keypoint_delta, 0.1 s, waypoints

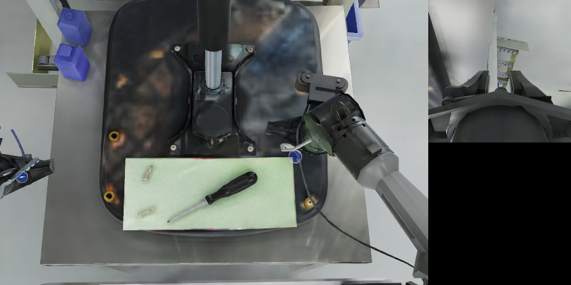R 169 830 265, 4 98 18, -98 1 18, 23. L -331 785 212, -8 87 48, -99 0 -16, 24. Camera 919, 0 95 30, 100 0 0

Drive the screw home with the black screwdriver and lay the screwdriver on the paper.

R526470491503499503494498505 L524492505516505498508507486
